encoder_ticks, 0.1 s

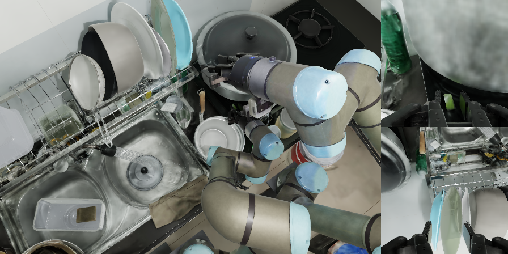R joints 108 -116 84 -108 -100 20, 365 -36 664, 77 8 -63, 2 99 15, 48. L joints -138 -109 -128 15 115 160, 386 -215 160, 77 -23 -60, -28 -96 1, 30. Camera 75 230 1264, 29 -20 -93, -57 -82 0
3275,728,3002,816,913,2275,48,475,808,597,2217,3358,3869,30

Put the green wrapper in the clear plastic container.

3275,728,3002,816,913,2275,48,478,803,599,2220,3356,3871,30
